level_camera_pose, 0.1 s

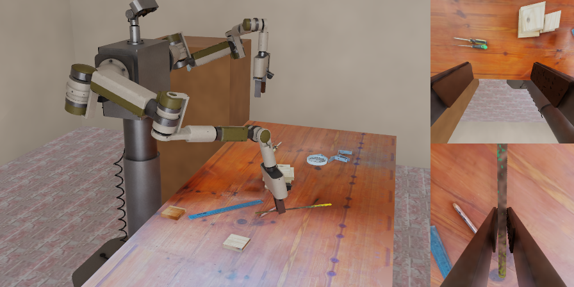R 239 826 1564, 25 97 6, 22 0 -97, 11. L 203 526 2120, -3 100 2, -31 1 -95, 84. Camera 867, 0 34 94, 100 0 0
R560706641525597506522500403011 L551631780497600502469501405084

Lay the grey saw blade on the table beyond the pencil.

R559710641525597506523500403000
